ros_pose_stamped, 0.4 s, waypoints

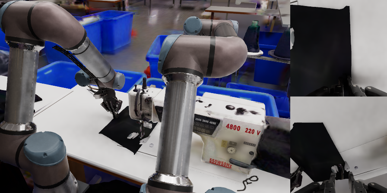R 601 74 220, -46 22 -86, -43 -90 0, 27. L 518 339 22, 0 -29 -96, 4 96 -29, 9. Camera -413 -256 713, 81 37 -47, 41 -91 0
right_pose: {position: {x: 0.6008, y: 0.0735, z: 0.2196}, orientation: {x: -0.942, y: 0.210, z: 0.256, w: 0.059}}
right_gripper: {position: 0.0268}
left_pose: {position: {x: 0.5181, y: 0.3392, z: 0.0219}, orientation: {x: 0.020, y: 0.989, z: -0.147, w: 0.003}}
left_gripper: {position: 0.0091}

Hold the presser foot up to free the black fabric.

right_pose: {position: {x: 0.5136, y: 0.1164, z: 0.0917}, orientation: {x: -0.884, y: 0.133, z: 0.443, w: 0.061}}
right_gripper: {position: 0.0265}
left_pose: {position: {x: 0.5181, y: 0.3392, z: 0.0219}, orientation: {x: 0.020, y: 0.989, z: -0.147, w: 0.002}}
left_gripper: {position: 0.0001}
